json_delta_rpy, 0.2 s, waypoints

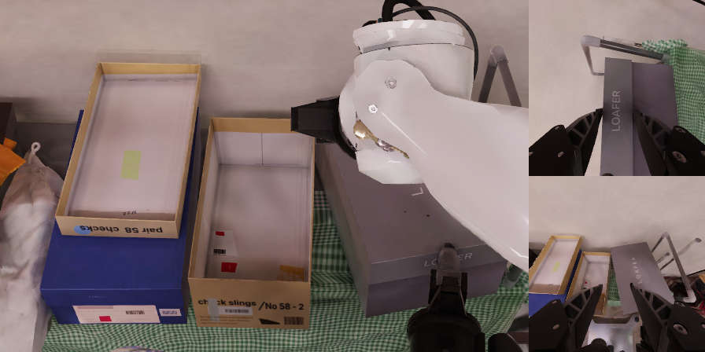R 575 -75 293, 56 0 -83, -1 -100 0, 48. L 527 -186 106, 96 -19 -23, -24 -6 -97, 45. Camera 90 22 908, 58 0 -82, 0 -100 0

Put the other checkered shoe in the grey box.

{"right": {"position": {"x": 0.0, "y": 0.2, "z": -0.1}, "rotation": {"roll": 0.1, "pitch": 0.0, "yaw": 0.0}}, "left": {"position": {"x": -1.9, "y": 0.0, "z": -9.7}, "rotation": {"roll": -0.3, "pitch": 0.6, "yaw": 0.0}, "grip": 0.00}}
